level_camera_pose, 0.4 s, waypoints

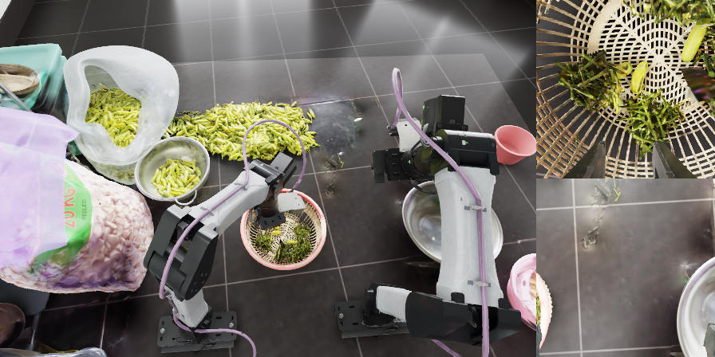R 278 583 377, -4 89 46, 100 0 8, 90. L -13 791 337, 5 100 1, 34 -1 -94, 26. Camera 892, -2 86 52, 100 2 0
R570646344496589546600500508090 L497698334505600501534499406026

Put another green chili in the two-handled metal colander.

L498702333506600501531499405026
